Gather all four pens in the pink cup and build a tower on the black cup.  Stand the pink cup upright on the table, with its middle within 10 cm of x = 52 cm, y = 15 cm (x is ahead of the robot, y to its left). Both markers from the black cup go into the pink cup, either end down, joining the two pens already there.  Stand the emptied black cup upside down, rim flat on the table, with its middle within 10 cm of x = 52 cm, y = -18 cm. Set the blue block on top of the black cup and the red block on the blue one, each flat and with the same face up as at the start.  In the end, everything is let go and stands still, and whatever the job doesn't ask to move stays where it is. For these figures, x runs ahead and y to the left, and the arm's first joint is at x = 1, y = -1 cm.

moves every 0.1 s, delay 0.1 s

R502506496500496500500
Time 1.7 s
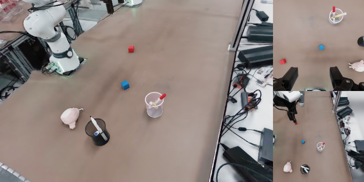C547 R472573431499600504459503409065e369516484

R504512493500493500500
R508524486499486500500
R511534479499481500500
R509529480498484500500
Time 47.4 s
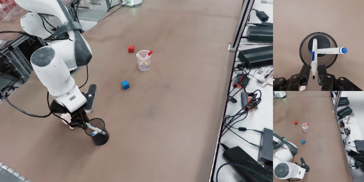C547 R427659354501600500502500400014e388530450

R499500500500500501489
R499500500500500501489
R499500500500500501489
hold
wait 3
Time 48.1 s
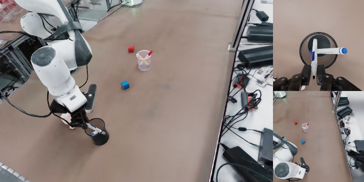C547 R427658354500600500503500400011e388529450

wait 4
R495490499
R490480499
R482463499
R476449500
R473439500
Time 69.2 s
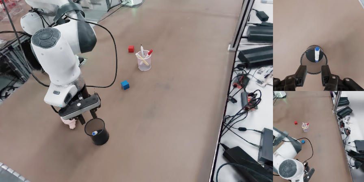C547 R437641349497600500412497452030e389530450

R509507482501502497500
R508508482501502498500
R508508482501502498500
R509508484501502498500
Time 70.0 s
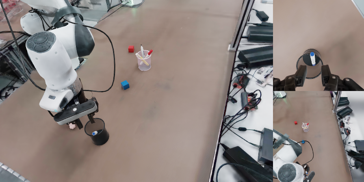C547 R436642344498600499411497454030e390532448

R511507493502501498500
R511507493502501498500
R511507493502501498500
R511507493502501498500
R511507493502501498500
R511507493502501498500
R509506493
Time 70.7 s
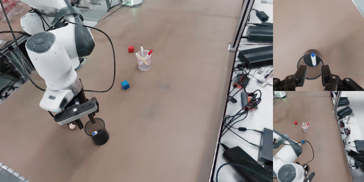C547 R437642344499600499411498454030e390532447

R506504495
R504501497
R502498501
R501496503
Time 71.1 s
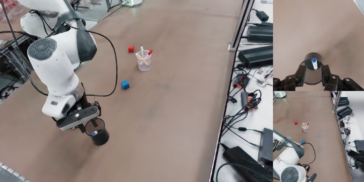C547 R438645341500600499411500455030e392534445

R500495504
R500495504
R499496505
R499496505
R499496505
R499496505
R499496505
R499496505
R500496504
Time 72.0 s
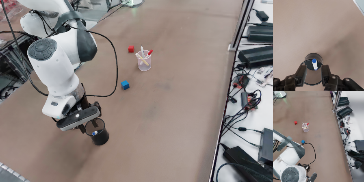C547 R438644341500600500411500455030e392535444

R500496504
R500497504
R500497503
R499497503
R499497503
R499508503
R499518503
R499518503
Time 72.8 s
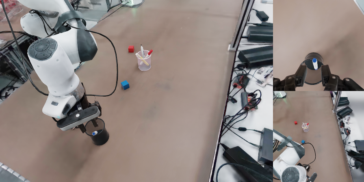C547 R439644341500600500411500455030e392535444

R499523501
R500524499
R501523498
R501521499
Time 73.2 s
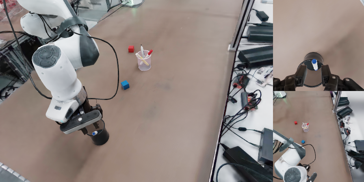C547 R438650342499600502411500455030e393536443

R501518499
R501513499
R501511499
R501511500
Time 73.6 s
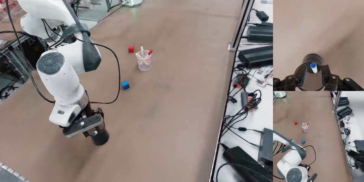C547 R438654342499600502411499455030e394538442

R501512500498501499500
R501513500
R501511500
R502508500
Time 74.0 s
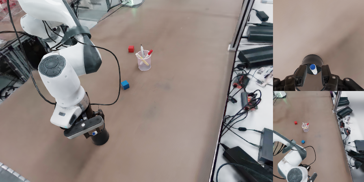C547 R438657342499600502411499455030e395539441

R502505500
R502504500
R502503500
R502503500
R502503500498501499470
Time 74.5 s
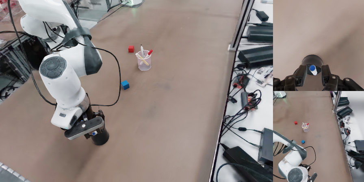C547 R438658342498600502411499455030e395539441

R502503500498501499470
R502503501499501499472
R502503502499501499484
R501502502499501499489
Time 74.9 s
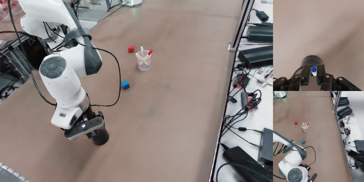C547 R438658341499600501411499455012e395539441

R501502502499501499489
R501502502499500499489
R501502502
R501502502
R501502502
R501502502
R501502502
R501502502
R500502503
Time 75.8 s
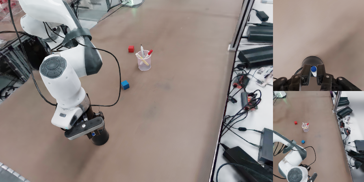C547 R438658341499600500411499455012e395539441

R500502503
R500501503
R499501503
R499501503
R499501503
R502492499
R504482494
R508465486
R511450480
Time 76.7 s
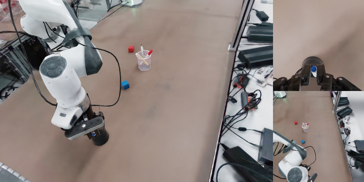C547 R439657340500600499411499455012e395539441

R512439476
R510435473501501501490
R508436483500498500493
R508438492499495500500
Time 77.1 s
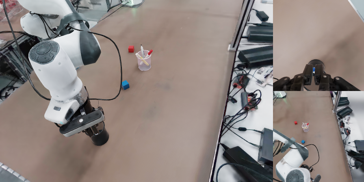C547 R444641334502600498411501454002e395539441

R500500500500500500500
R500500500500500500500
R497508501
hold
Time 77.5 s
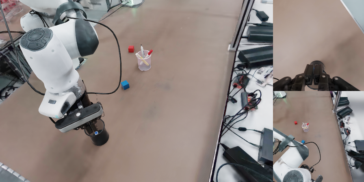C547 R446634333503600497412501452000e394539441

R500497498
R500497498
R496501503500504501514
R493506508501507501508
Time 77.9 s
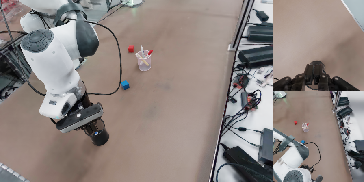C547 R446635333503600497412501452001e394539441

R488511513501510501522
R485513516501512502512
R484512518501512502514
R485507519501511502500
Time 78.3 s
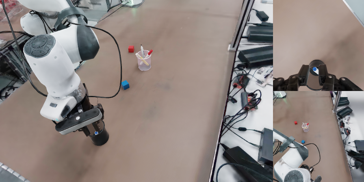C547 R444639334502600498409501458022e394538441

R486503517501509502500
R488499514500507501500
R489498513500507501507
R489498512500507501507
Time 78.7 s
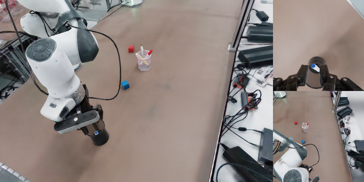C547 R442642337501600500407501464024e394537442

R489499513500507502506
R490500513500507502500
R491500512500506502500
R492498510500505501500
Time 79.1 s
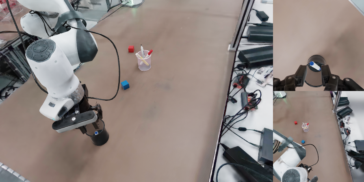C547 R440643339501600500405501468031e393536443

R493496508499504501500
R493494506499503501500
R494494506499503501500
R494494506500503501500
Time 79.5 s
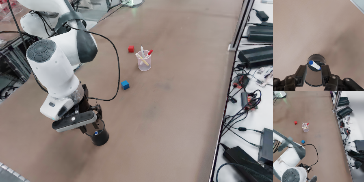C547 R440644340501600500405501470031e393536444

R495494506500503501500
R495495506500503501500
R495495506500503501500
R495495506500503501500
R495495506500503501500
R495495506500503501500
R495495506
R496496505
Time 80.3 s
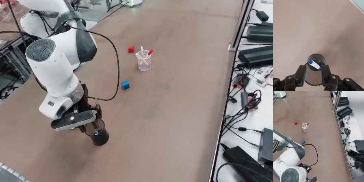C547 R439644340501600500404501471031e393535444

R497497503
R498499502
hold
hold
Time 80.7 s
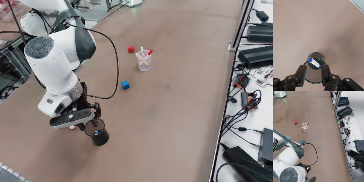C547 R439643341501600500404501472031e392534445

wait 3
R499501500499496501500
R500502501499492501500
R502505501499484502500
R503508501499477502500
R504515500499473502500
R505522500499471501500
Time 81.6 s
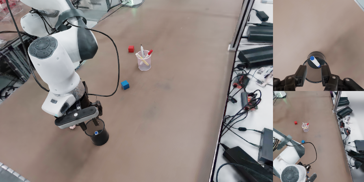C547 R440644343500600501408500461031e393534446

R503527498499478501500
R501529495499485501500
R499528492499491501500
R498526490499493501500
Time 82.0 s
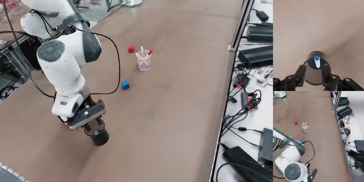C547 R441649345500600500416500445031e393535445

R499522489499494501500
R500518490499495501500
R500516490499495501500
R500516490499496501500
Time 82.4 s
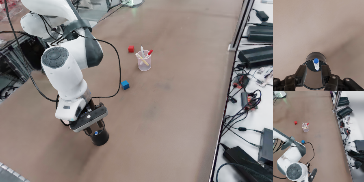C547 R441653345499600500417500444031e394536444

R500517491499496501500
R499517491499496501500
R500515491500496500500
R500512491500496500500
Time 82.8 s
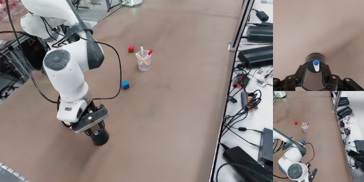C547 R441656345499600500417499444031e395537444

R500510490500496500500
R501509490499496500500
R501508490499496500500
R501508491499496500500
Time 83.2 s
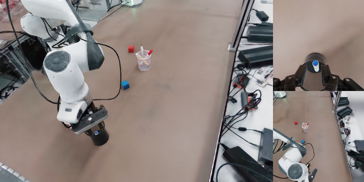C547 R440656345499600500417499444031e395537443

R501509491500496500500
R501509491500496500500
R501509491500496500500
R501509491500496500500
R501509491500496500500
R501508491499497500500
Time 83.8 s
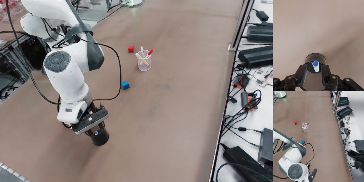C547 R440657345499600500418500443031e395537443

R501505492
R501502494
R501499496
R501498497
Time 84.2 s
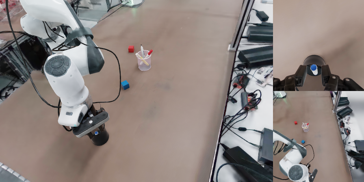C547 R440659343500600500419500441031e395538442

R501498497
R501499498
hold
hold
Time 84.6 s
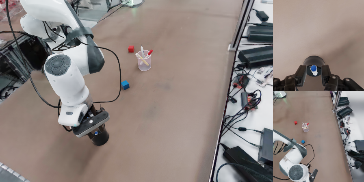C547 R441658343500600499419499441031e395538442

hold
R499500500501500501470
R499500500501500501470
R499500500501500501472
R499500501501500500485
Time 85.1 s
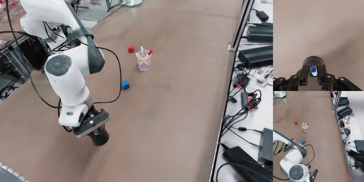C547 R441659342499600499419499441014e395539441

R499500502501500500488
R499500502501500500488
R499500502501500500488
hold
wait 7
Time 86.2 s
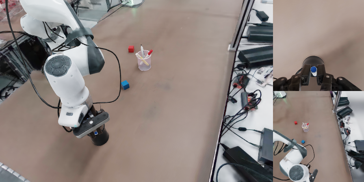C547 R440659342499600499420499441013e395539441

hold
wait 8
R504490496
R507480492
R511467486
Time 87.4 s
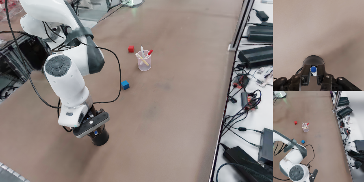C547 R441658342499600500420499440013e395539441

R514458482
R515453479
R514452477
R513451476
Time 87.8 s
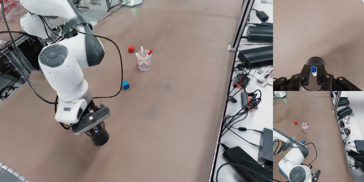C547 R445646339500600501420500440013e395539441

R513452475498501501490
R515456494497496499490
R518460513495491498490
R518472531495489498490
